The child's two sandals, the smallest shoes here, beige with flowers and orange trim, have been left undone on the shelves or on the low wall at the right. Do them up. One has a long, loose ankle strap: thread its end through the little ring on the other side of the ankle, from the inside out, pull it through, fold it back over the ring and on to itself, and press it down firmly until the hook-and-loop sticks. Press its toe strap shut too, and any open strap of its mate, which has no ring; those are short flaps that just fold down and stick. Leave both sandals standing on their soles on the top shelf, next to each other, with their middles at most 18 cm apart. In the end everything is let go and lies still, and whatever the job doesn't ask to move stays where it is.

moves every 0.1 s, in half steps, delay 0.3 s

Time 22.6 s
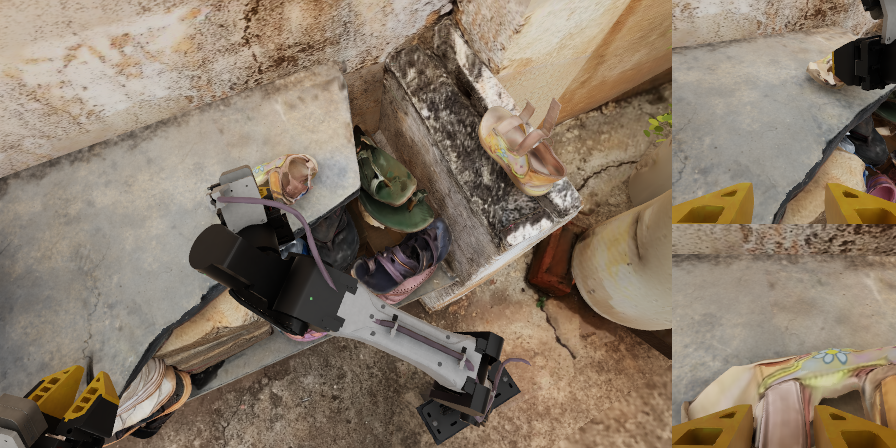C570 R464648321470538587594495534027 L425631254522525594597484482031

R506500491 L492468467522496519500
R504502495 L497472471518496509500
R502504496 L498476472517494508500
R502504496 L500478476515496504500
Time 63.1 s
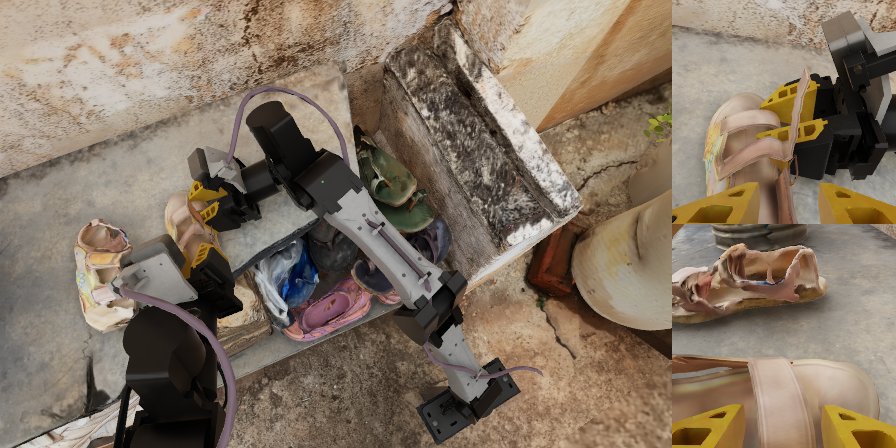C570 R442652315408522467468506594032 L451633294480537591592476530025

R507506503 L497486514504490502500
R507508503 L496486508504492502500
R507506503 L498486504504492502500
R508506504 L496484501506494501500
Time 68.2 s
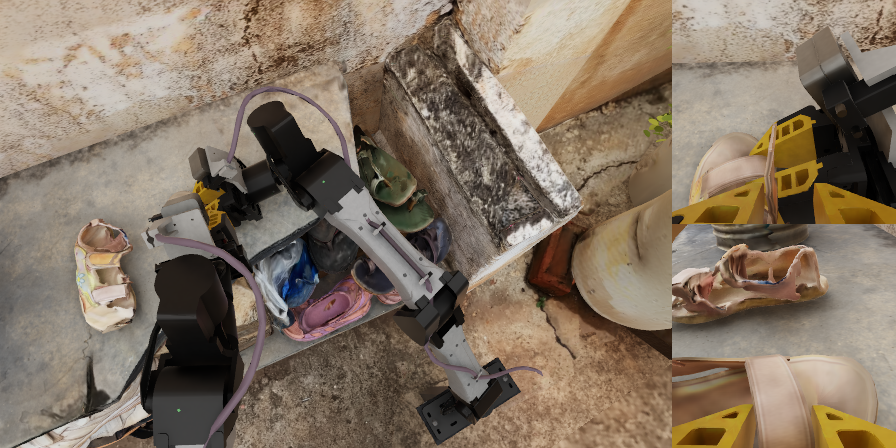C570 R442652315408522467468508594023 L452634306474534590595494530021

R505506504 L496506498
R505506504 L496506498
R505506504 L499506498
R505506504 L500506500
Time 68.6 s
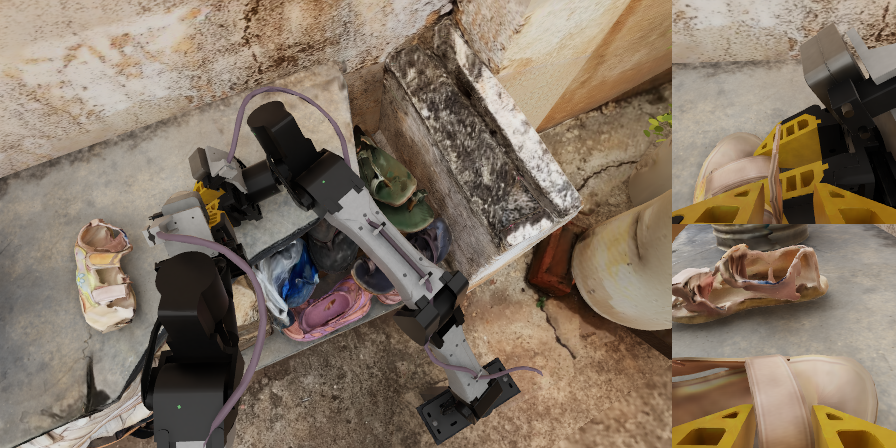C570 R442652315408522467468508594023 L451635307472535590595496531021

R505506504 L500506500
R505506504 L500506500
R505506504 L502506499
R505506504 L500506500
R505506504
R505506504
R505506504
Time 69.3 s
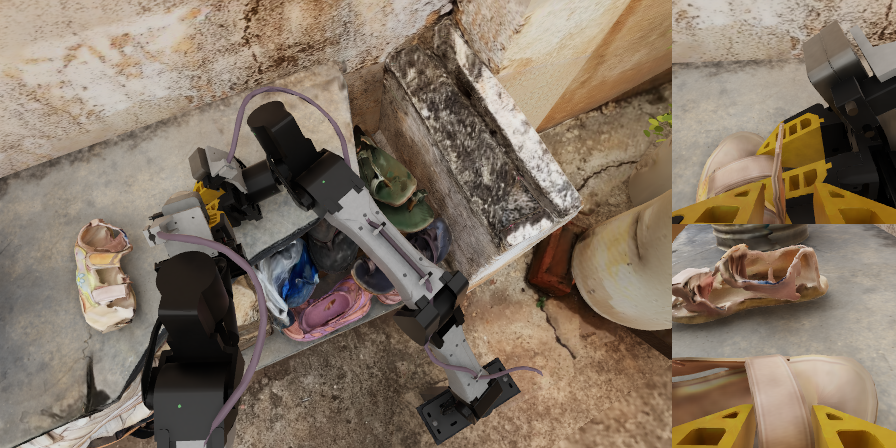C570 R442652315408522467468508594023 L451635307472535589595497531021

R505506504 L501498497500500500495
R505506504 L501498497500500500495
R505506504 L501498497502500499494
R505506504 L501498497502500499494
R505506504 L501496497502500499495
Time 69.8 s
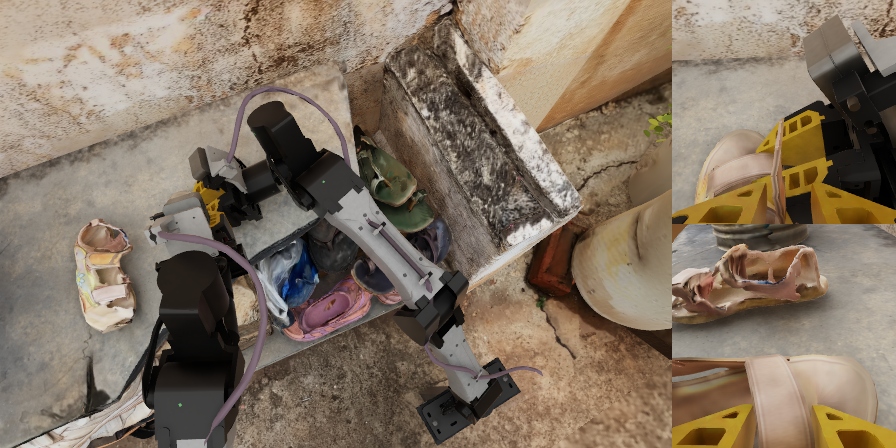C570 R442652315408522467468508594023 L451636307472536589595497531017

R505506504 L501490497502500499495
R505506504 L501490497502500499495
R505506504 L501490497502500499495
R505506504 L501488497
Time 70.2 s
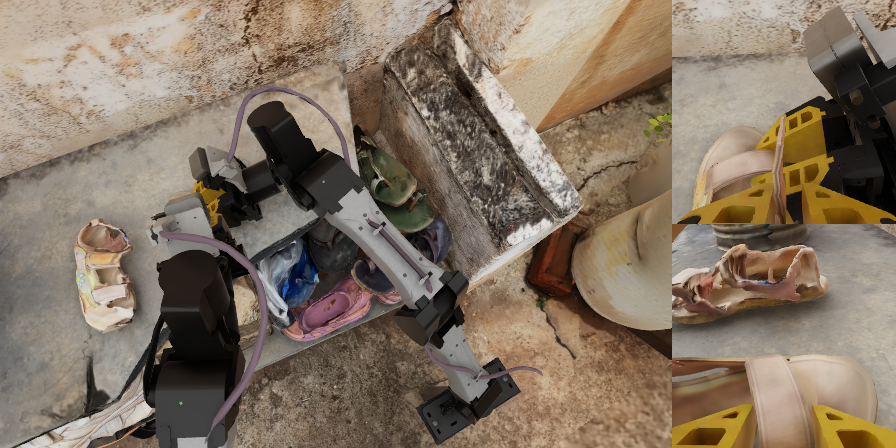C570 R442652315408522467468508594023 L451637307472537589595498531009

R505506504 L502488499
R505506504 L502488499
R505506504 L502488499
R503508505 L500490500503502501507
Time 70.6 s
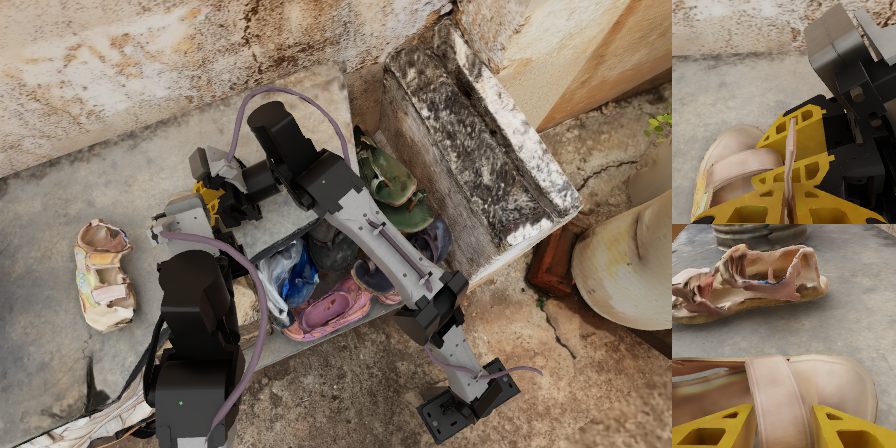C570 R442652315408522467468508594023 L451637307472537589595498531002

R505508507 L500496500
R503508508
R505508507
R505506507
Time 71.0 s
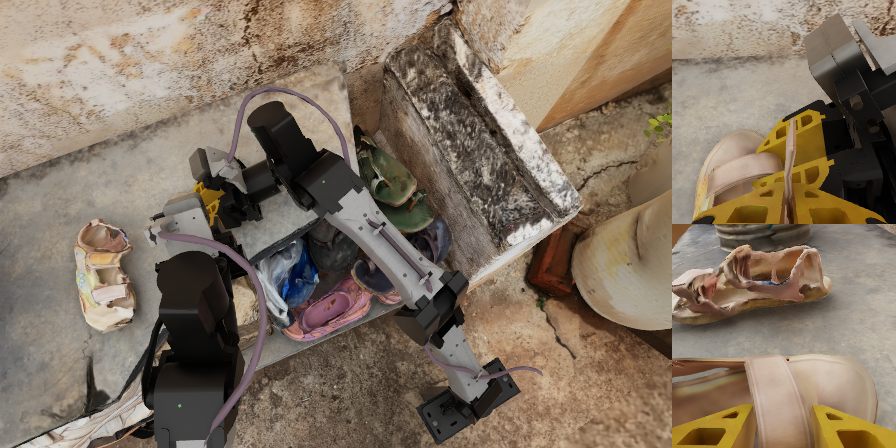C570 R442652315408522466467508594023 L451636306472536589595497531002

R505506507
R505506507
R505506507
R503506508 L501496502492510524500
R505506507 L502494503485518549500
R505506507 L503492505479526568500
R505506507 L505490507475530580500
R505506507 L505494507471532585500
R503508508 L507500507469532589500
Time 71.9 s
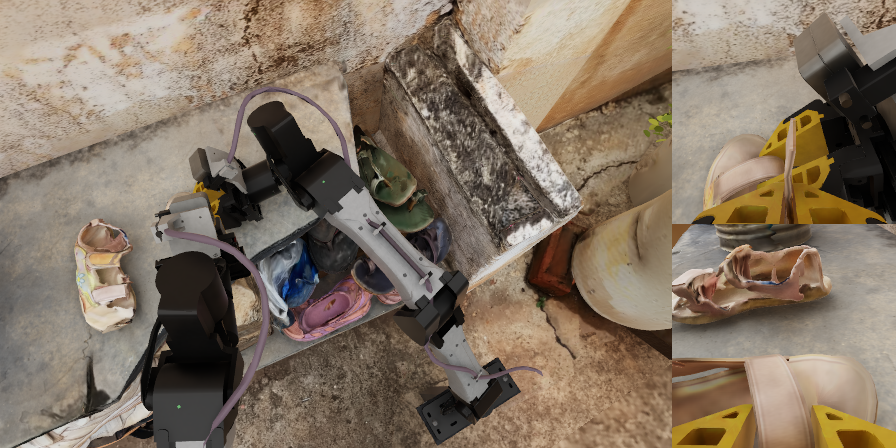C570 R442652315408522466467508594023 L451636306473536589596505527002

R503506508 L507504507469532589500
R503506508 L507506507470532591500
R505506507 L509508506470532591500
R503506508 L509510506468532592500
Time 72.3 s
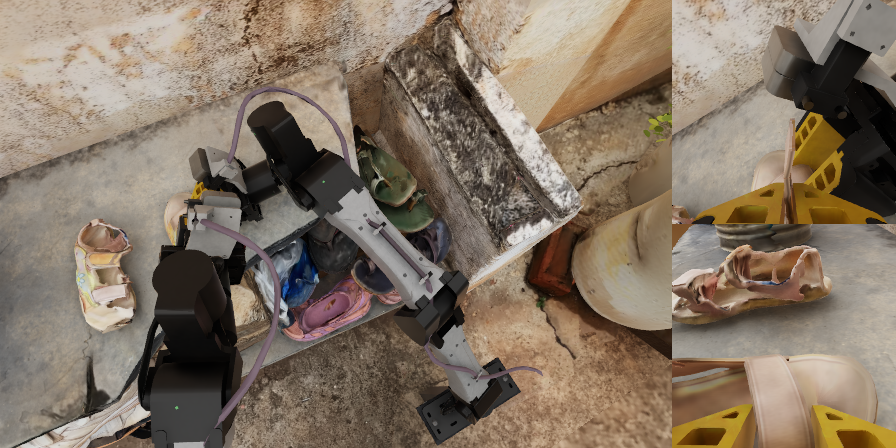C570 R442652315409521466467508594023 L451633307473535590587548508002

R503506508 L511514505468532592500
R503506508 L511516505468532592500
R503506508 L511520502468532592500
R503506508 L510524500467534590500
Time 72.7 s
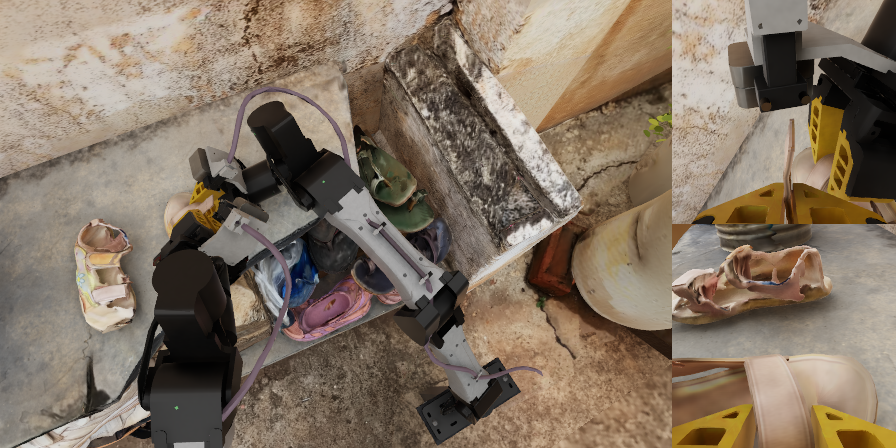C570 R442652315409521466467508594023 L451633307472535590559580487002

R503506508 L509524499467536590500
R503506508 L509524499469536589500
R503506508 L501526494469536589500
R503506508 L493528490469534589500
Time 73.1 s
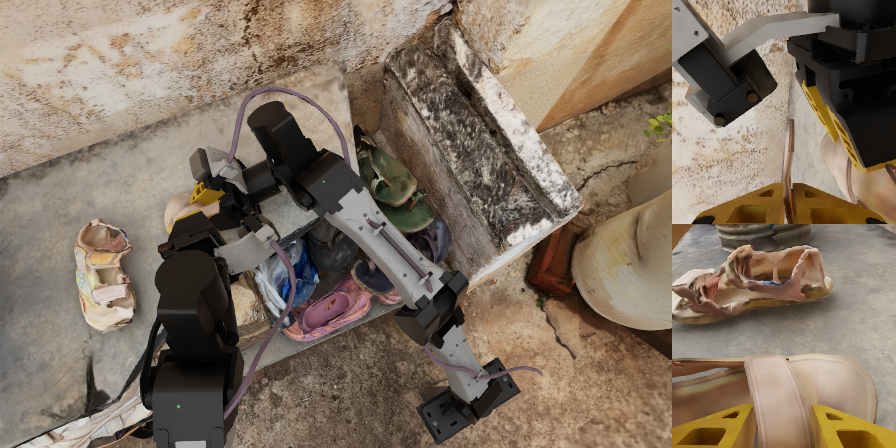C570 R442652315409521466467509594023 L451634307471535589523593470002

R503506508 L485526489475524566500
R503506508 L475522485483516543500
R503506508 L473522485489506522500
R503506508 L477526484492504513500
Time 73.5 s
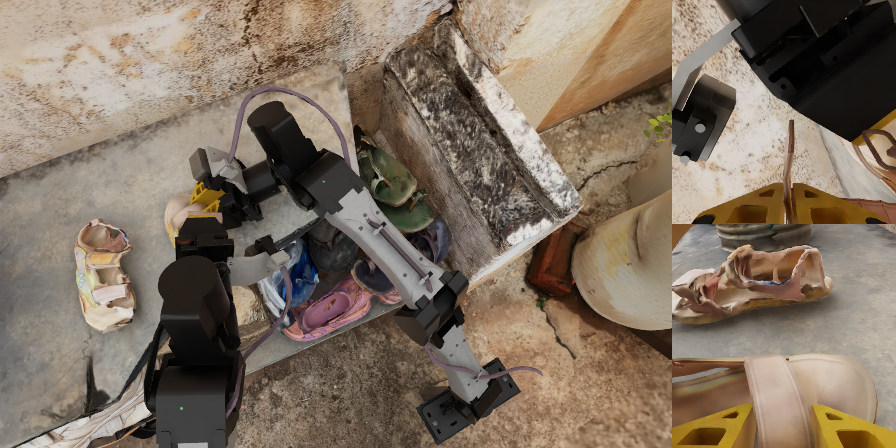C570 R442652315409521466467509594022 L451636306472535589472586458002

R503506508 L485528486493502507500
R503506508 L487530485493502505500
R503506508 L492526488494500502500
R503506508 L496520491
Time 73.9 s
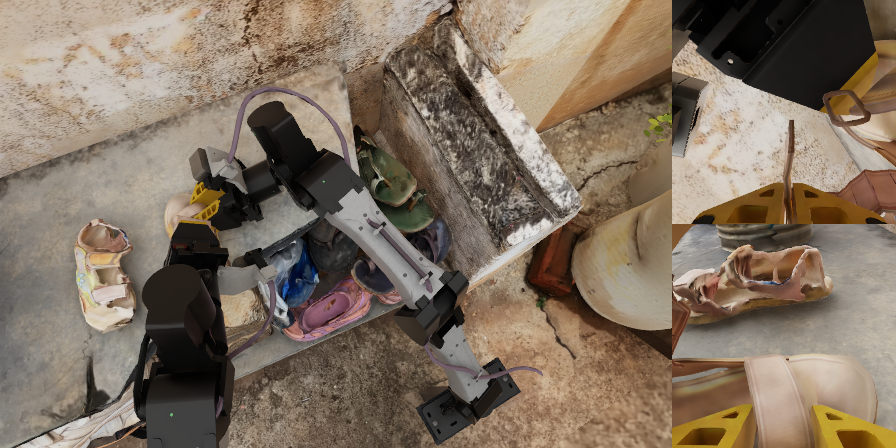C570 R442652315409521466467509594022 L446638304471534589459580456002

R503506508 L498516494
R503506508 L498516494
R503506508 L498514494
R503506508 L498516494
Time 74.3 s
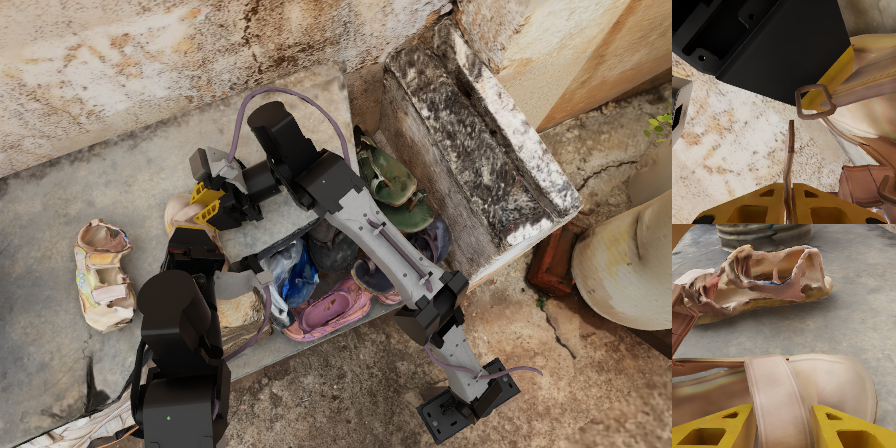C570 R442652315409521466467509594022 L445639303471535589458579455002

R503506508 L498512494
R503506508 L499508496
R503506508 L498504497
R503506508
R503506508
